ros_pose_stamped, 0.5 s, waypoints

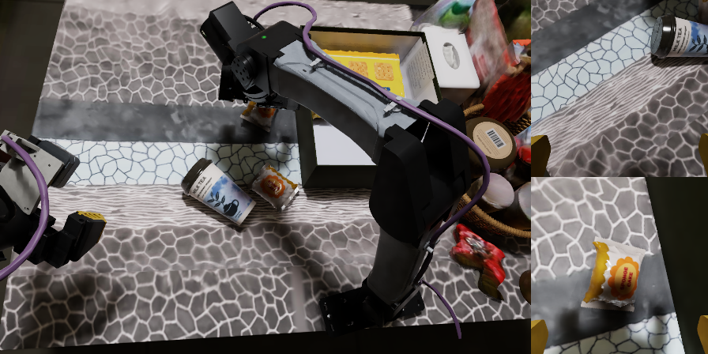R 424 -193 131, 40 -29 -87, -38 -91 13, 93. L 244 144 218, 44 -45 -78, -71 -71 1, 93. Camera 37 -17 730, 33 -21 -92, -25 -96 13
right_pose: {position: {x: 0.4239, y: -0.1930, z: 0.1311}, orientation: {x: 0.951, y: -0.176, z: 0.231, w: 0.110}}
right_gripper: {position: 0.0925}
left_pose: {position: {x: 0.2444, y: 0.1443, z: 0.2181}, orientation: {x: 0.871, y: -0.360, z: 0.306, w: 0.131}}
left_gripper: {position: 0.0926}

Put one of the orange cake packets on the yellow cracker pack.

right_pose: {position: {x: 0.4251, y: -0.1899, z: 0.0586}, orientation: {x: 0.908, y: -0.305, z: 0.267, w: 0.105}}
right_gripper: {position: 0.0927}
left_pose: {position: {x: 0.2444, y: 0.1444, z: 0.2179}, orientation: {x: 0.872, y: -0.360, z: 0.306, w: 0.131}}
left_gripper: {position: 0.0930}
